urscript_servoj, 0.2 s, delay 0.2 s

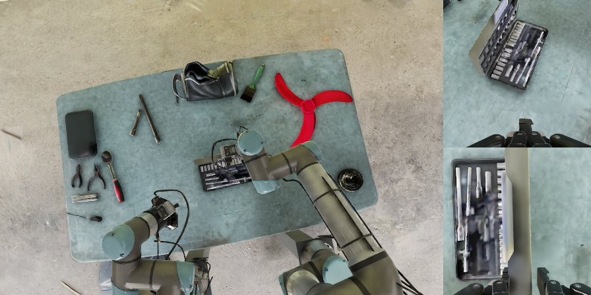R joints 103 -78 104 -118 -90 102, 503 -26 151, 3 0 -100, 100 2 3, 34. L joints 77 -120 130 -113 -107 -131, 336 257 250, 16 -34 -93, -90 -43 0, 0. Camera 390 76 1233, 13 -2 -99, -17 -99 0
servoj([1.7994, -1.3655, 1.8153, -2.0522, -1.5778, 1.7858]) # right
rq_move(155) # right
servoj([1.3404, -2.0982, 2.2606, -1.9793, -1.8699, -2.2796]) # left
rq_move(255) # left

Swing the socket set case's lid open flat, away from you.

servoj([1.7709, -1.2137, 1.5839, -1.7728, -1.5400, 1.7545]) # right
rq_move(156) # right
